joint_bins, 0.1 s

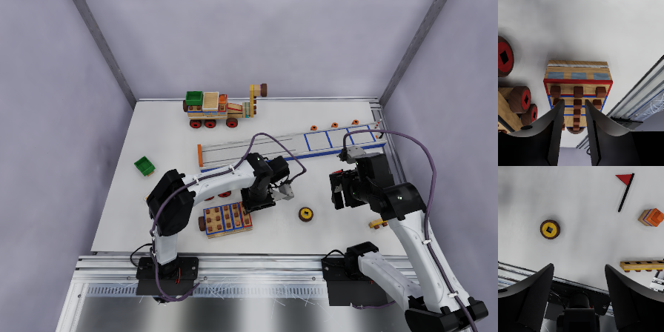R joints 17 47 58 -67 1 0, 177 -255 198, 56 15 -82, 27 -96 2, 66. L joints -57 109 86 -68 0 19, 184 39 84, 0 -1 -100, -97 -25 1, 26. Camera -173 15 960, 51 2 -86, 1 -100 -2

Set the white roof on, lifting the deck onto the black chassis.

128 128 128 128 128 128 202 140 124 129 125 127 120 90
